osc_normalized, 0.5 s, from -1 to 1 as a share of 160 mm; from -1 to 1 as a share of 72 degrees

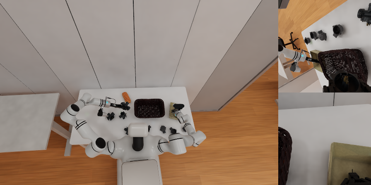R 429 -401 26, 61 -5 -79, -8 -100 0, 1. L 365 99 277, 5 -80 -59, 35 57 -74, 54. Camera -190 -2 1444, 51 -3 -86, -5 -100 0

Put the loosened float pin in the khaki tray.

[0.000, 0.000, 0.000, 0.000, 0.000, 0.000, 0.58, -0.001, 0.000, 0.000, 0.000, 0.000, 0.000, 0.58]
